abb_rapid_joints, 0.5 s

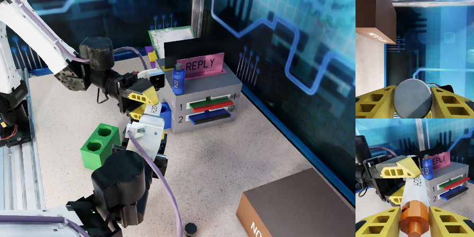R joints 16 70 24 47 -44 9, 292 -99 228, 50 87 1, 86 -49 -15, 27. L joints -36 96 44 52 29 -90, 329 -36 226, 42 -91 0, 0 1 100, 33. Camera 160 -514 658, 32 67 -67, 91 -41 3
T_ROB_R: MoveAbsJ [15.6,70.1,23.6,46.7,-43.7,8.9], vmax, fine, tool0;
T_ROB_R: g_MoveTo 26.7;
T_ROB_L: MoveAbsJ [-35.9,95.6,44.2,52.0,28.7,-90.5], vmax, fine, tool0;
T_ROB_L: g_MoveTo 33.1;

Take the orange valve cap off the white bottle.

T_ROB_R: MoveAbsJ [15.6,69.9,23.4,46.7,-43.8,-0.8], vmax, fine, tool0;
T_ROB_R: g_MoveTo 0.0;
T_ROB_L: g_MoveTo 0.0;
